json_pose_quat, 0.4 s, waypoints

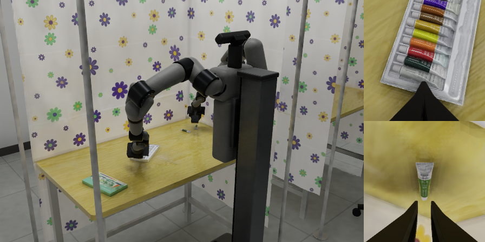R 520 -258 42, 25 -25 -93, 71 70 0, 15. L 346 260 25, 51 -39 -76, -62 -78 -2, 0. Camera -1088 1146 823, 73 -59 -34, -63 -78 0
{"right": {"position": [0.520, -0.258, 0.042], "rotation": [0.168, 0.378, 0.908, -0.068], "gripper": 0.015}, "left": {"position": [0.346, 0.260, 0.025], "rotation": [0.107, 0.885, -0.313, 0.328], "gripper": 0.000}}

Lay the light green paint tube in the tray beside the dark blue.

{"right": {"position": [0.525, -0.263, 0.016], "rotation": [0.164, 0.380, 0.908, -0.070], "gripper": 0.016}, "left": {"position": [0.342, 0.260, 0.022], "rotation": [0.110, 0.888, -0.311, 0.322]}}
